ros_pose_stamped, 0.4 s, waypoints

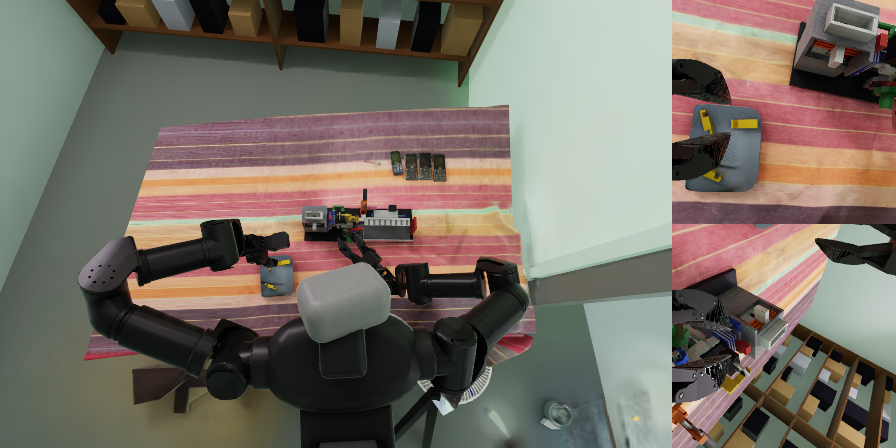R 374 -24 141, 78 60 -17, 59 -64 49, 28. L 315 223 143, 5 -24 -97, -99 -10 -3, 32. Camera 66 0 1286, 30 0 -96, -5 -100 -2
right_pose: {position: {x: 0.3744, y: -0.0241, z: 0.1415}, orientation: {x: -0.638, y: -0.422, z: -0.643, w: 0.044}}
right_gripper: {position: 0.0284}
left_pose: {position: {x: 0.3148, y: 0.2228, z: 0.1431}, orientation: {x: 0.734, y: -0.668, z: 0.100, w: 0.072}}
left_gripper: {position: 0.0321}

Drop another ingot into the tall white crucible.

right_gripper: {position: 0.0290}
left_pose: {position: {x: 0.3022, y: 0.2343, z: 0.1379}, orientation: {x: 0.738, y: -0.664, z: 0.101, w: 0.071}}
left_gripper: {position: 0.0332}
